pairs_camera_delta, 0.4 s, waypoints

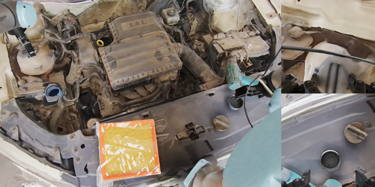R 405 9 752, -9 27 96, -99 3 -10, 87. L -502 -193 896, -2 57 82, -64 -64 42, 62. Camera 761, 0 -52 -86

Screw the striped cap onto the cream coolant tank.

R: position x=+0 y=+0 z=+0 | L: position x=+0 y=-2 z=+0 rotation rx=-0.2 ry=+11.1 rz=+20.2 grip=-40
